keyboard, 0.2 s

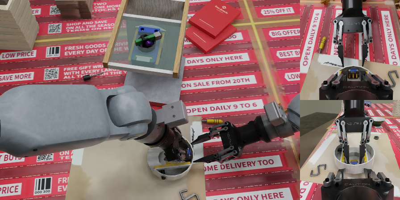R 117 805 322, -86 50 -13, -15 0 99, 47. L 97 801 318, 48 87 7, 13 1 -99, 28. Camera 840, 0 86 51, 100 0 0

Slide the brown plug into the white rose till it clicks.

R> f1 x1 L> a1 f1 x16
